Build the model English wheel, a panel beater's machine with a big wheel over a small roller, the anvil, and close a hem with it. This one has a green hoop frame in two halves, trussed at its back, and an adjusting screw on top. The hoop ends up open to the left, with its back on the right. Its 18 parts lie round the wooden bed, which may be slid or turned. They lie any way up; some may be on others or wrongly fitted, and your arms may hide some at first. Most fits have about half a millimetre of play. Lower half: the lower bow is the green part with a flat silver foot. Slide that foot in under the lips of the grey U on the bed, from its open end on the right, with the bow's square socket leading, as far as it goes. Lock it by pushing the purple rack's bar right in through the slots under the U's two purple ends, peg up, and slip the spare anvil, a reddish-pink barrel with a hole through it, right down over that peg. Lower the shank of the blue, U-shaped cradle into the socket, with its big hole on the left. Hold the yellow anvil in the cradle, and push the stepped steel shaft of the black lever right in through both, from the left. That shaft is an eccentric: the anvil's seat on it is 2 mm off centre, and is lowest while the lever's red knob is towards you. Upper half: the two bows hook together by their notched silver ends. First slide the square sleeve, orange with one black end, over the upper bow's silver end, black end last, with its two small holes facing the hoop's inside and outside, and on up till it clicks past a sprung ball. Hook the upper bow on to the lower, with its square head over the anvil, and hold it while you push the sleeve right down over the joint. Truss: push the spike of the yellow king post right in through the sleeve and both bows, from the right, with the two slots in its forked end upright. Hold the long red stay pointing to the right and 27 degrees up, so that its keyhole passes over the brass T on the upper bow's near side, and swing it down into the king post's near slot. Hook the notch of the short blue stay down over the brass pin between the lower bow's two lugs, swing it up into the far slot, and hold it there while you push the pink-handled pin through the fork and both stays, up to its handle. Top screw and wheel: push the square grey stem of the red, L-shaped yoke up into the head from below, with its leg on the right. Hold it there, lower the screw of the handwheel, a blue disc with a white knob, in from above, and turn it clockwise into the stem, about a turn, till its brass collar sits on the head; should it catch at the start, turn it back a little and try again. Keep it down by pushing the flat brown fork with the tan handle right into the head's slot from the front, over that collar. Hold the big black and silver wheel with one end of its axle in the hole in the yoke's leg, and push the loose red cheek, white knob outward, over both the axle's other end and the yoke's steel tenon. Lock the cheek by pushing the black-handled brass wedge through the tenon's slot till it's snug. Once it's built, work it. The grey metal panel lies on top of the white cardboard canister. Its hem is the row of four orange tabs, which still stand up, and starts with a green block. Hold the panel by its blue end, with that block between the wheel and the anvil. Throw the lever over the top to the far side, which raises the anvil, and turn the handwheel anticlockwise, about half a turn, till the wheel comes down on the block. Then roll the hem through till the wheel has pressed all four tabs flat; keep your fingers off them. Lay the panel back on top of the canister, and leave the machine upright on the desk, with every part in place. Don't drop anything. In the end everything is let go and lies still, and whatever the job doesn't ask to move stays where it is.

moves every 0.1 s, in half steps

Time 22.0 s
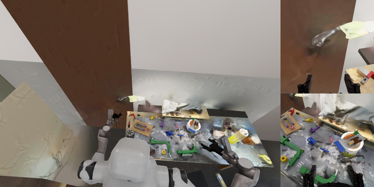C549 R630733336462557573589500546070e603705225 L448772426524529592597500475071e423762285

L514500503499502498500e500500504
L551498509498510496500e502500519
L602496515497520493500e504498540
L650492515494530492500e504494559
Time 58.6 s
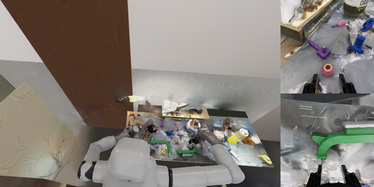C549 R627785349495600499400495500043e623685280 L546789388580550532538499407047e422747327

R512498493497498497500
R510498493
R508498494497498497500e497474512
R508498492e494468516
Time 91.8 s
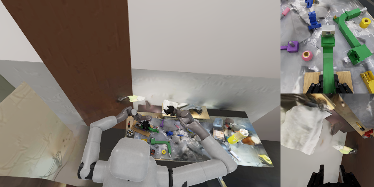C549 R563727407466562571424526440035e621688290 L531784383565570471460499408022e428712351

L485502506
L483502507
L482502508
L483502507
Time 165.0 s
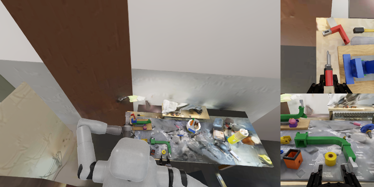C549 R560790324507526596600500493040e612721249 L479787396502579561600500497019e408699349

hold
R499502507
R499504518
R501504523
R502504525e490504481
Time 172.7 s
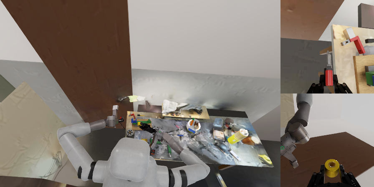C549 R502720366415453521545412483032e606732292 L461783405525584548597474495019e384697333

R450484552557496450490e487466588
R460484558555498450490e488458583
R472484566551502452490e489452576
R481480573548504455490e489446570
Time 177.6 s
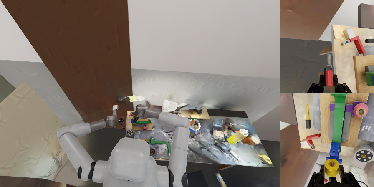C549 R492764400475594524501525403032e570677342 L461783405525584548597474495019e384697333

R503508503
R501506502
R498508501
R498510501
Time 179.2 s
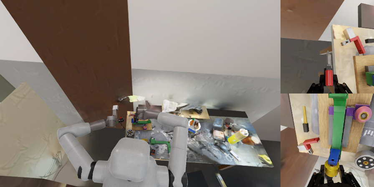C549 R493770401476594525501526403032e568678342 L461783405525584548597474495019e384697333

R500512500
R498510501
R498506501
hold
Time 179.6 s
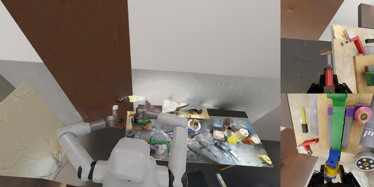C549 R493771401476594524501525403032e568679342 L461783405525584548597474495019e383697333

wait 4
L502496499509506505490
L502492499515512511490
L505490491520516516490
L504486494523518518490
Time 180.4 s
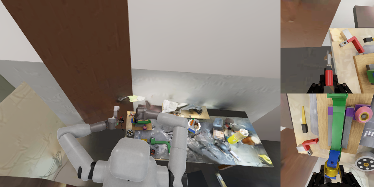C549 R492771401476594524501526403032e568679342 L461781406522579557598484484019e383697332

L507486491523518518490
L505486491525518518490
L508486492525520518490
L505486491523520518490
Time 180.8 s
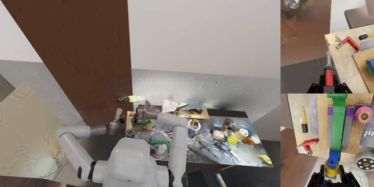C549 R492771401476594524501526403032e568679342 L462778405520571568595502469019e383697332

L504486494523518518490
L504488494525518518490
L506490493525520518490
L506492489523520518490
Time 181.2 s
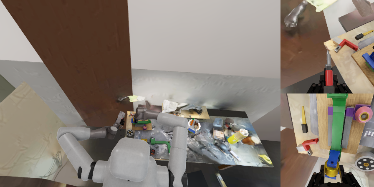C549 R492771401476594524501526403032e568679342 L462775405522559578588522459019e383697332

L505492491523518518490
L506492493523518518490
L506494493523520518490
L505494491523520518490
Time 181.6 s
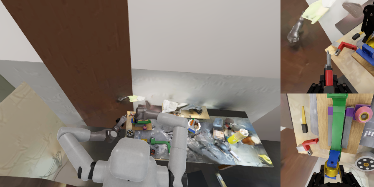C549 R492771401476594524501526403032e568679342 L463772404526548584578541453019e383697332

L503494492523518518490
L504496494523518518490
L503498497523518518490e494518492
L501498497525518518490e490522487
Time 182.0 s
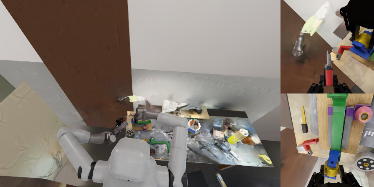C549 R492771401476594524501526403032e568679342 L465770403533535588564560452019e383698332

L498502496523516518490
L500504496523518518490
L502502495523518518490
L500502496523518518490e492520486
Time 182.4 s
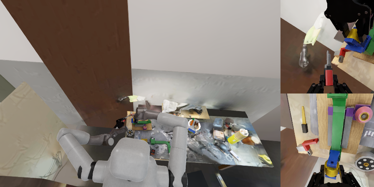C549 R492771401476594524501526403032e568679342 L466769403541524588549576457019e383700331

L503502497526518519490e488526481
L496506500525514518490
L499504498523516518490
L504504498524518520490
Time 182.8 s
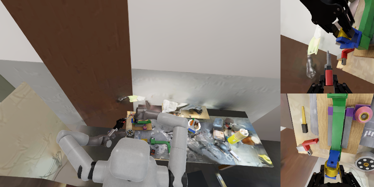C549 R492771401476594524501526403032e568679342 L467769402550514586532589467019e381703329

L504502500526520519490e495516489
L504502500525518518490e492522486
L496508502525514518490
L504506500525518518490
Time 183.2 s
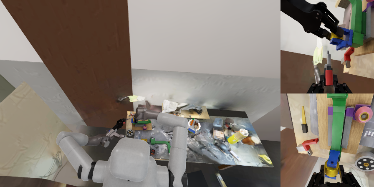C549 R492771401476594524501526403032e568679342 L468769402560506580516597481019e381706328

L507506501523518518490
L507502501526518519490e500512496
L508500503524516516490e497516493
L501504506518512512490
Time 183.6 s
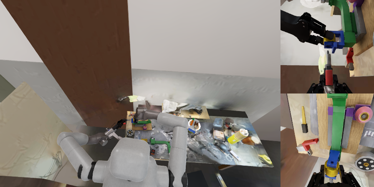C549 R492771401476594524501526403032e568679342 L470770402570501572502600497019e382708329

L503502503509508507490
hold
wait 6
L503498501
L503496501
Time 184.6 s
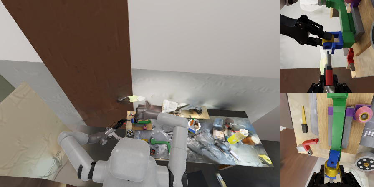C549 R492771401476594525501526403032e568679342 L470770402571500570500600500019e383708329

L504498500
L506500499
L511500500e497514493
L515500500e499514492
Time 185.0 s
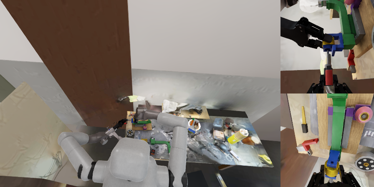C549 R492771401476594525501526403032e568679342 L472770402572500570500600500019e383709329

L511500500
L514500498
L514500498
L514500498
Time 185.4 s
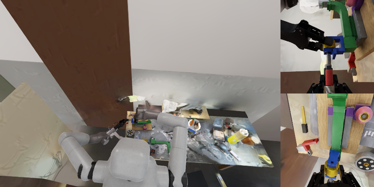C549 R492771401476594525501526403032e568679342 L474769402571500570500600500019e383710329

L514502498
L514502498
L514500498
L517500499
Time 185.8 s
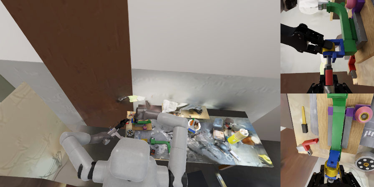C549 R492771401476594525501526403032e568679342 L477770402571500570500600500019e384710330

L514500498
L514500498
L515500500
L514500498
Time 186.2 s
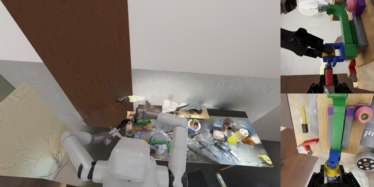C549 R492771401476594525501526403032e568679342 L479770402571500570500600500019e386711331

L514500498
L516500497
L514498498
L514498498
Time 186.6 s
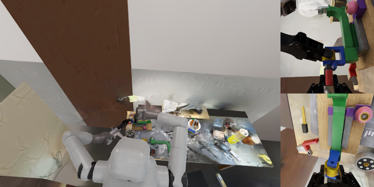C549 R492771401476594525501526403032e568679342 L481770402571500570499600500019e387712332

L516498497
L516498496
L500500500500500500490
L500500500
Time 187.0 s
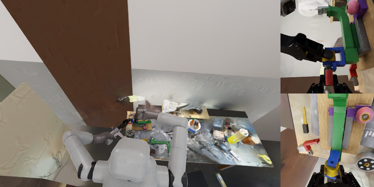C549 R493771401476594525501526403032e568679342 L482770403571500571499600500019e387712332

hold
hold
hold
R499500498500500500514
hold
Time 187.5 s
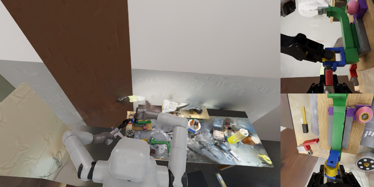C549 R492771401476594525501526403038e568679342 L482770403571500571499600500019e387712332

R500500500500500500510
R502498504
R503498503
R503498503
R505488502
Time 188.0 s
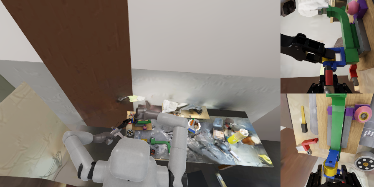C549 R492771400476594524502525403043e568678342 L482770403571500571499600500019e387712332

R508478499
R510470498
R508468499
R508468499
